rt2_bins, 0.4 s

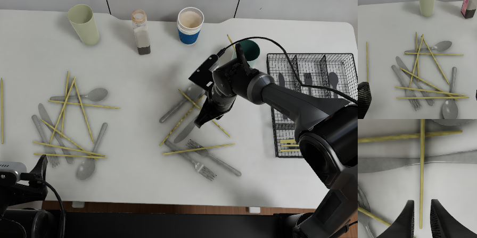R 297 -109 69, 3 3 -100, 73 -69 0, 14. L 114 298 266, 83 0 -56, -2 -100 -4, 100. Camera -1 -1 845, 33 -1 -94, 1 -100 2

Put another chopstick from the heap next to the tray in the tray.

0 127 127 96 128 128 128 204 128 128 128 128 128 128 0
